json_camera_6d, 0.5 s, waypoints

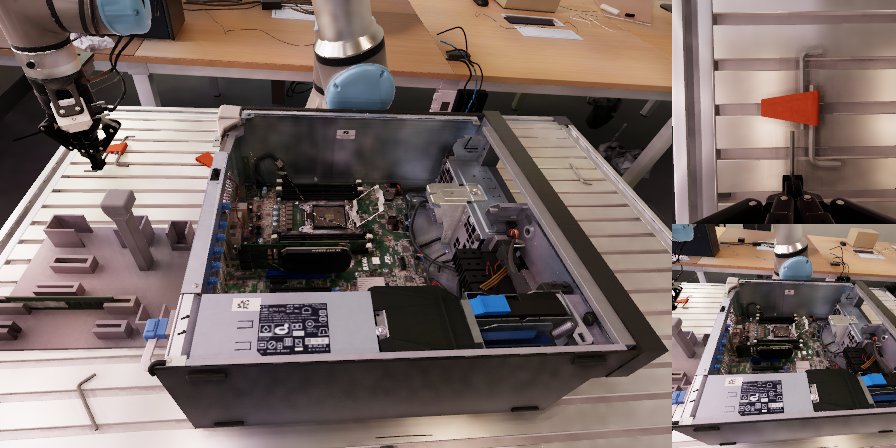R -445 -116 699, -7 70 71, 100 1 9, 2. Camera 484, 7 -68 -73
{"arm": {"position": [-0.445, -0.116, 0.699], "rotation": [-0.056, -0.712, 0.700, 0.996, 0.009, 0.089], "gripper": 0.002}}

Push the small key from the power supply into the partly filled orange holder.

{"arm": {"position": [-0.445, -0.114, 0.704], "rotation": [-0.058, -0.712, 0.700, 0.996, 0.008, 0.090], "gripper": 0.000}}
